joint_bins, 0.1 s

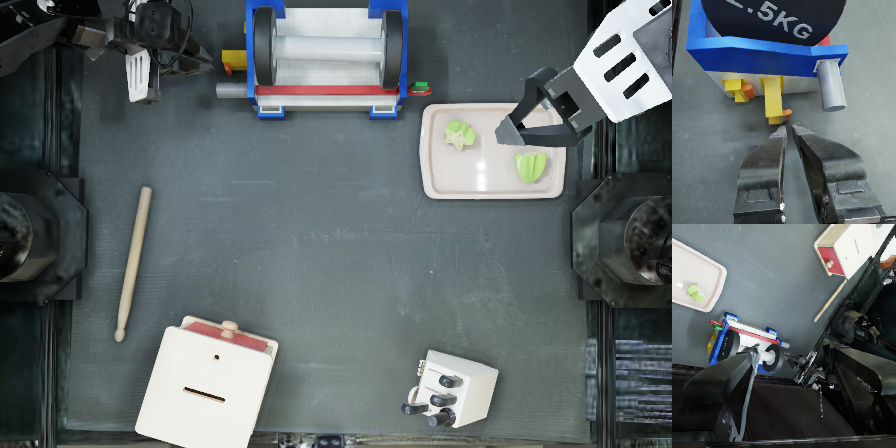R joints -38 -8 -24 30 110 -149, 99 -160 423, -28 37 -89, -51 72 46, 56. L joints 63 7 43 -72 40 120, 259 185 56, 0 -72 -70, -100 0 0, 4. Camera -1 1 854, 3 -1 -100, 1 -100 1

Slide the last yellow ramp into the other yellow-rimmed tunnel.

128 128 128 128 128 128 237 128 130 128 125 127 131 16
